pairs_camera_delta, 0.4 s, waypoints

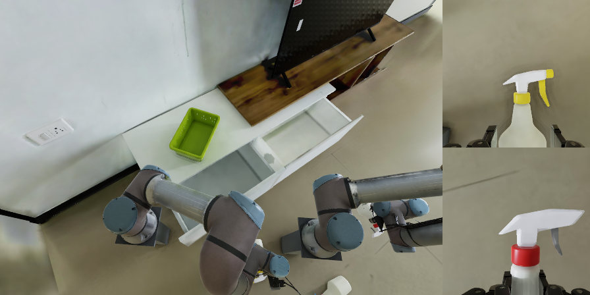R 856 404 1214, -2 47 88, -95 26 -16, 29. L 217 603 1099, -2 48 88, -100 7 -6, 59. Camera 1411, 2 -47 -88

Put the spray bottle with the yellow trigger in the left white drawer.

R: position x=+0 y=+0 z=+0 rotation rx=+0.0 ry=+0.1 rz=-0.1 grip=-29 | L: position x=-6 y=+29 z=+72 rotation rx=+0.0 ry=-0.5 rz=-0.9 grip=+1
